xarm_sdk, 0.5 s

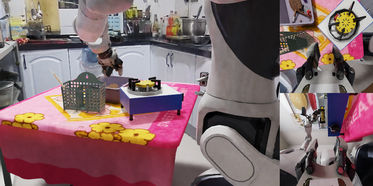R 223 -183 104, 66 75 0, -2 2 -100, 55. L 468 86 188, 7 -63 -77, -99 -12 1, 40. Camera -159 890 395, 52 -81 -28, -84 -54 0
right.set_servo_cartesian([223.5, -182.7, 103.6, -89.8, 1.8, -41.4])
right.set_gripper_position(368)
left.set_servo_cartesian([468.2, 86.5, 187.7, 179.3, -39.6, -82.6])
left.set_gripper_position(268)

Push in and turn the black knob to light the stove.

finish()
